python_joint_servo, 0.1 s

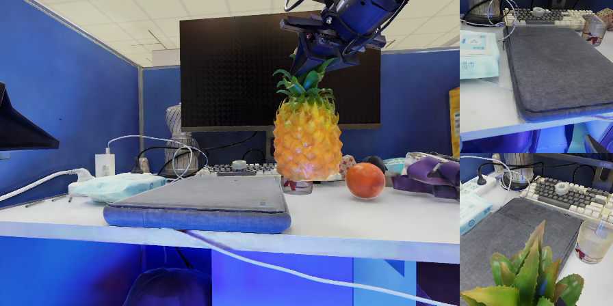R joints 29 64 45 0 4 1, 350 -131 232, 85 39 -36, 42 -91 0, 19. L joints -16 16 0 3 9 -4, 238 212 118, 88 -40 -25, -38 -91 13, 88. Camera -34 -21 115, 100 0 -2, 0 -100 -1
right.servo_j([0.513, 1.122, 0.788, -0.008, 0.062, 0.009])
right.gripper.move(0.019)
left.servo_j([-0.277, 0.286, 0.005, 0.054, 0.151, -0.072])
left.gripper.move(0.088)

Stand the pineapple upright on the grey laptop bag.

right.servo_j([0.561, 1.237, 0.863, 0.043, 0.042, 0.004])
right.gripper.move(0.000)
